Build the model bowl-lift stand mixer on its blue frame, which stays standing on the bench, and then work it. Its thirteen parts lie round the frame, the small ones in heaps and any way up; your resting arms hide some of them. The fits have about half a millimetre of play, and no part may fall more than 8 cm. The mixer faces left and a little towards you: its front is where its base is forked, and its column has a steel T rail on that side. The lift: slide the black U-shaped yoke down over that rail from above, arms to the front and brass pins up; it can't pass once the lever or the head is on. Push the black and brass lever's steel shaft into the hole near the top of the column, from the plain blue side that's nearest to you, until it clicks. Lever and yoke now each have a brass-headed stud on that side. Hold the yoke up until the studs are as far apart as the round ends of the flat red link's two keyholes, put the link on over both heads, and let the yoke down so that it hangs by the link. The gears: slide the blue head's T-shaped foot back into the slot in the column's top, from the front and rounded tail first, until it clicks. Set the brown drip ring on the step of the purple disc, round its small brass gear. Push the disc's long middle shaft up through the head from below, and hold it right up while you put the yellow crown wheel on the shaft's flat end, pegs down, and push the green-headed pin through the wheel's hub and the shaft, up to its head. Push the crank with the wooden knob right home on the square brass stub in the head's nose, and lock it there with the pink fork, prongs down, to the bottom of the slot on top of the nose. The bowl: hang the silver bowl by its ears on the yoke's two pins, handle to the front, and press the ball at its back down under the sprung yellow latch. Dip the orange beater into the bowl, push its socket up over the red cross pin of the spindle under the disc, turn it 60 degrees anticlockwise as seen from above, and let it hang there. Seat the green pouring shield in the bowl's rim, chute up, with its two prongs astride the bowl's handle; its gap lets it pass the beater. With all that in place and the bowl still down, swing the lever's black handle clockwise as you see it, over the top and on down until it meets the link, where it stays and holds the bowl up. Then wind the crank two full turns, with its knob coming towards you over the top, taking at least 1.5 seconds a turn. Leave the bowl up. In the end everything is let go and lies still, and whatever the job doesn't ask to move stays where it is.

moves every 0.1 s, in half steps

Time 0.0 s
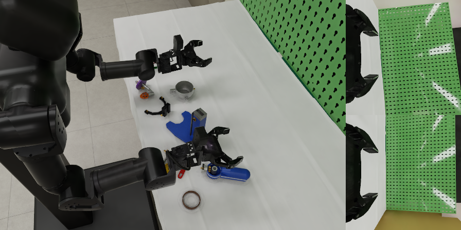C552 R562701379596500527527500404105e424705341 L546706506595491531532510406105e408702472

R482508509499490502500 L477514486500510506460
R466516518498478506500 L452528473500520513460
R463520515497478508500e491496434 L443534474501520515463
R463518515498480506500e495492422 L443534476501520515483e429492546
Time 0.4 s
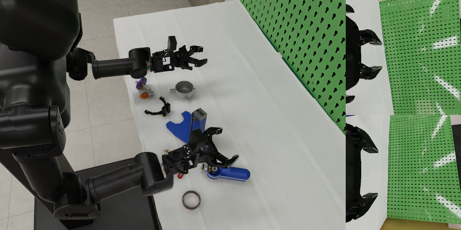C552 R556703381592503539539502408105e422705333 L538710501598499519519511402063e399703476

R459520520498476506500 L440534471501522515495e429488547
R461520521498476506500 L445536470505522516500
R463520517498478506500e499486441 L445536470503520516500
R460520518498476506500e503482436 L442534472500522517500
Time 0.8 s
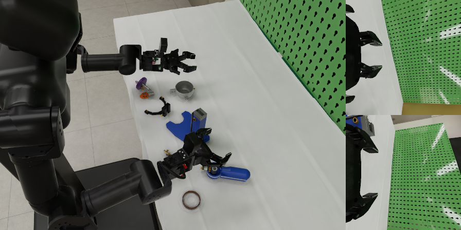C552 R548707385584507554554503416105e421703322 L527716495599510503502513401061e387700483

R461520516496478505500 L444534472501520515500
R460518518498478506500 L443532474501520515500
R459520520497476508500 L441536469500522517500
R463520517498478506500 L445532475501520515500
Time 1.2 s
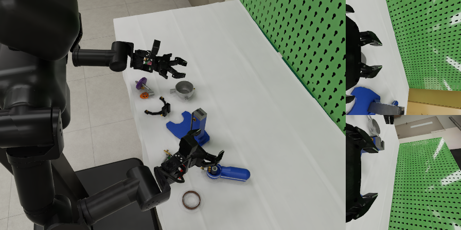C552 R540710389573511567567504426105e421700315 L516723489597520488485513402061e377696489

R463518517498478506500 L444534472501522515500
R460522518497476508500 L440534471501522515500
R463520517498478506500 L445532475501520515500
R463520517498478506500 L444532472501520515500
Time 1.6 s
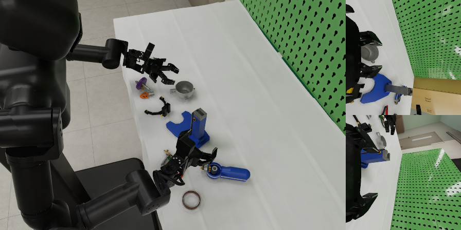C552 R532714393561514578578506438105e422698311 L506729483592530473469511405061e370691493

R460522518499476508500 L442532472501522515500
R463520515498478506500 L446532473501522515500
R465518515498480506500 L445532475501522515500
R464516517498478506500 L444532472501522515500
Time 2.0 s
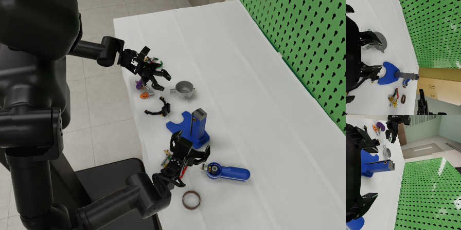C552 R524718397546517587587510452105e423697308 L495735477582540459453507412061e366686498

R467516516498480506500 L448530474502518513500
R482510509499488504500 L468518483501510509500
R485508507499490502500 L474514485499510508500
R483508507499488502500 L472514484499512508500
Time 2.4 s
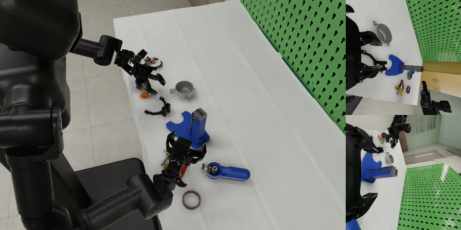C552 R520720399537519591591512461105e424696307 L488739474576545453445504416061e364683500

R483508507499490504500 L473516486502510507500
R487506506499492502500 L477514488500508506500
R489504507499492502500 L481510487501508504500
R492504506 L486508491501506504500
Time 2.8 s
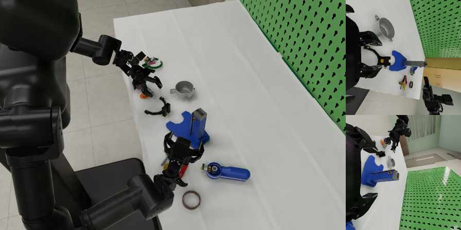C552 R517721400531520593593513466105e425695306 L484741471571548449441502419061e364681502

R492504504500496500500 L486506491499506504500
R490504505499494502500 L486506491499506504500
R492506504499494502500 L486508493
R495502502 L489508496501504503500
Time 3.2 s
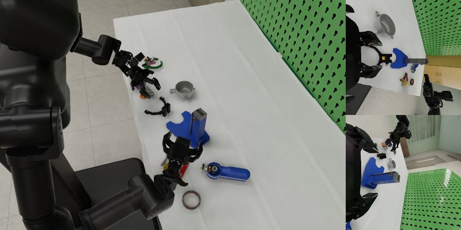C552 R515722401528520594594514469105e426695306 L482742470569549446438501421061e364681502

L492506497
hold
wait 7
L518516485
L538530469
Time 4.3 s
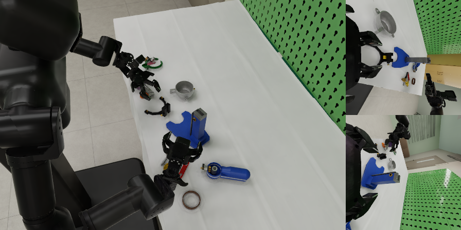C552 R515722401528520594594514469105e426695306 L483746468567550446437501422061e366683502

L549532462498498499500
L552530465
L545526469
L539518473
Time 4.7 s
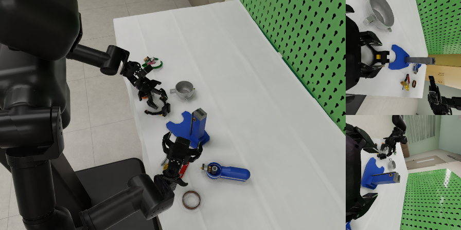C552 R515722401528520594594514469105e426695306 L491752461568550446437500422061e373690497

L530512481
L524510487
L513506494500498500469
L507500498500498500469
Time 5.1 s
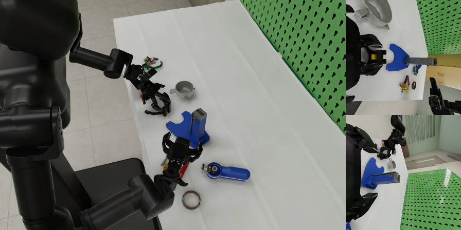C552 R515722401528520594594514469105e426695306 L494754459568550446438500422047e376692494

L503498499500498500479
L503498499498498499488
L503498499498500499488
L503498499500500500488
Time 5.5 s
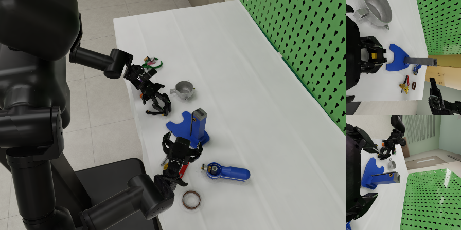C552 R515722401528520594594514469105e426695306 L494754459568550446438500422043e376692494

L502486501
L502472501
L502452501
L500442500
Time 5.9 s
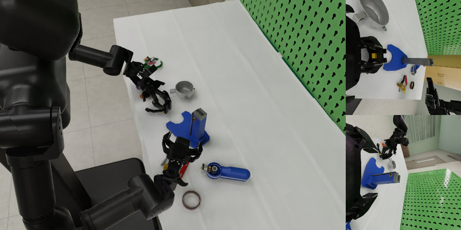C552 R515722401528520594594514469105e426695306 L495748459568550446438500421043e375691496

L500460500
L499486502
hold
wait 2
L523470476500506500490
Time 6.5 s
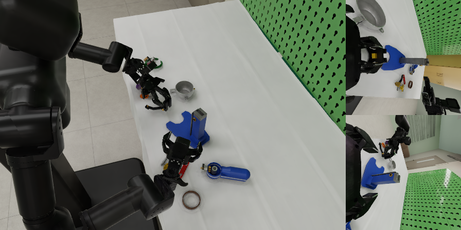C552 R515722401528520594594514469105e426695306 L495744458567551446438500422043e376690498

L546440452500512500490
L566414438499514496490
L568416439500514494490
L566416438498516495490
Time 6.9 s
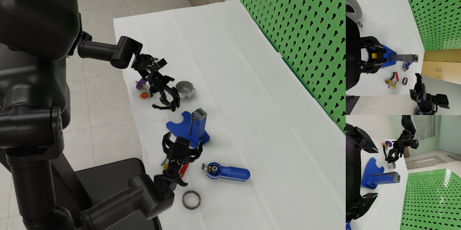C552 R515722401528520594594514469105e426695306 L505732447562551440431499428043e388691498

L565416440499516496490
L567414441499514496490
L566414438499516496490
L566414438499516496490
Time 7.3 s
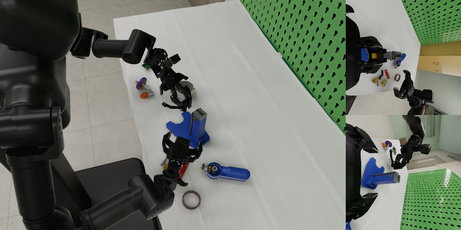C552 R515722401528520594594514469105e426695306 L517717435555551434424499436043e404692496

L564416442501514496490
L540446463501508496490
L519474488
hold
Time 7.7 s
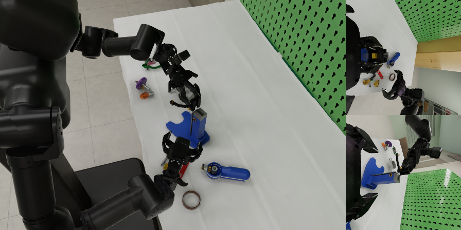C552 R515722401528520594594514469105e426695306 L523708430553550431421501439043e415690494

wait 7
L499504496
L500508494
L501510492
L501512492
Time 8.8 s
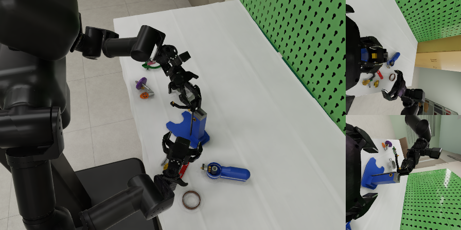C552 R515722401528520594594514469105e426695306 L524709428553550431420501439043e416690493

L499508496
L501504498
L500502500
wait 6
L500502500499500502490
hold
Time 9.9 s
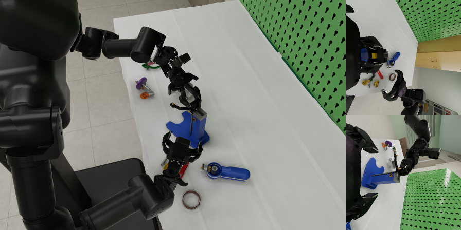C552 R515722401528520594594514469105e426695306 L524710428553550431421500439043e415690492

L502506501
L502510501
L500514500
L498516499
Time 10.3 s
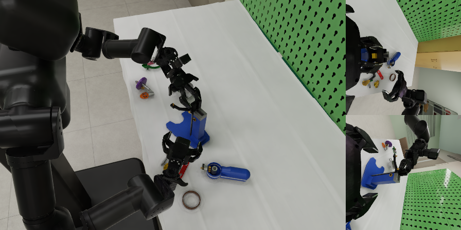C552 R515722401528520594594514469105e426695306 L524712428553550431420500439043e415691492

L498512499
L500508500
L500508500
L500508500
L500506500
L500506500
L500506500
L500506500
L500506500
L500506500
L500506500
L500506500
L500506500
L500506500
L500506500
L499506502
L499504502
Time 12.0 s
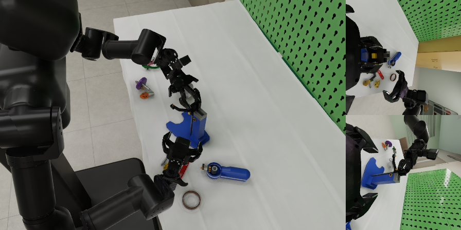C552 R515722401528520594594514469105e426695306 L524713428552550431420500439043e415691492

hold
hold
L500530500
L500560500
L497580501
